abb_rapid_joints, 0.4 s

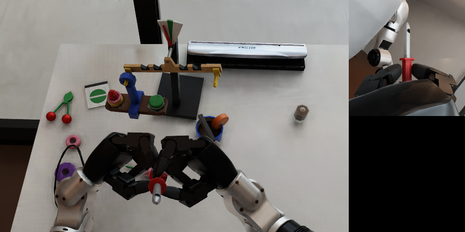R joints -20 -28 49 13 32 -46 8, 200 16 169, -50 83 25, 75 27 60, 15, tips -12 67 124, -12 90 121, -48 37 56. L joints -14 11 -13 27 -25 -44 -43, 218 19 145, -60 -76 26, 72 -37 59, 16, tips 21 73 120, 24 96 125, 51 42 48. Camera -3 -26 708, 50 2 -87, -2 -100 -4
T_ROB_R: MoveAbsJ [-20.1,-27.7,48.6,13.1,32.4,-46.2,8.2], vmax, fine, tool0;
T_ROB_R: g_MoveTo 14.5;
T_ROB_R: Set_thumb [-12.2,67.3,123.6];
T_ROB_R: Set_index [-12.0,90.1,121.4];
T_ROB_R: Set_middle [-48.0,36.6,56.2];
T_ROB_L: MoveAbsJ [-14.3,11.1,-13.2,26.8,-24.8,-44.2,-43.2], vmax, fine, tool0;
T_ROB_L: g_MoveTo 16.4;
T_ROB_L: Set_thumb [20.6,73.3,120.5];
T_ROB_L: Set_index [23.7,96.1,125.1];
T_ROB_L: Set_middle [50.8,42.5,47.7];

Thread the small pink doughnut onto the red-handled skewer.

T_ROB_R: MoveAbsJ [-12.8,-45.6,45.1,-16.7,25.7,-23.3,-12.4], vmax, fine, tool0;
T_ROB_R: g_MoveTo 0.0;
T_ROB_L: MoveAbsJ [-21.3,17.3,-9.2,39.4,-27.1,-48.1,-49.0], vmax, fine, tool0;
T_ROB_L: g_MoveTo 23.5;
T_ROB_L: Set_thumb [20.5,73.6,120.4];
T_ROB_L: Set_index [23.5,95.4,124.8];
T_ROB_L: Set_middle [50.8,42.5,47.5];
